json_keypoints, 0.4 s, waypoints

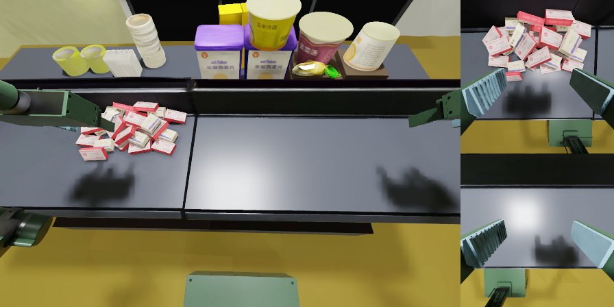R 624 -408 191, 37 0 -93, -1 -100 0, 86. L 623 383 164, 37 2 -93, 0 -100 -2, 86. Base. Head 14 41. Camera 366 32 520, 46 3 -89, 2 -100 -2
{"right": {"points": [579.7, -408.4, 302.4, 624.1, -355.2, 191.1, 623.4, -461.0, 190.5]}, "left": {"points": [578.9, 381.4, 275.9, 622.6, 330.3, 163.2, 623.1, 436.3, 165.2]}, "base": [0.0, 0.0, 0.000], "head": [0.244, 0.712]}

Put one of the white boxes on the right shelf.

{"right": {"points": [579.8, -408.6, 302.4, 624.1, -355.3, 191.0, 623.4, -461.2, 190.4]}, "left": {"points": [644.9, 297.9, 239.8, 661.8, 261.1, 115.0, 693.8, 360.1, 135.1]}, "base": [0.1, -0.1, 0.002]}
